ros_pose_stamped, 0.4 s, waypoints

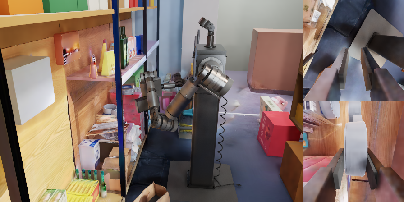R 484 -288 518, 97 21 -10, 9 2 100, 22. L 365 86 443, -12 -20 -97, -85 -49 21, 15. Camera 132 1705 1155, 13 -93 -34, -99 -14 0
right_pose: {position: {x: 0.4835, y: -0.2877, z: 0.5183}, orientation: {x: 0.465, y: 0.576, z: 0.521, w: 0.424}}
right_gripper: {position: 0.0217}
left_pose: {position: {x: 0.3653, y: 0.0857, z: 0.4430}, orientation: {x: 0.862, y: -0.493, z: -0.003, w: 0.120}}
left_gripper: {position: 0.0147}

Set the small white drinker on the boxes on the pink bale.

right_pose: {position: {x: 0.5385, y: -0.3938, z: 0.5339}, orientation: {x: 0.509, y: 0.514, z: 0.490, w: 0.487}}
right_gripper: {position: 0.0102}
left_pose: {position: {x: 0.3676, y: 0.0832, z: 0.4448}, orientation: {x: 0.861, y: -0.494, z: 0.000, w: 0.122}}
left_gripper: {position: 0.0138}
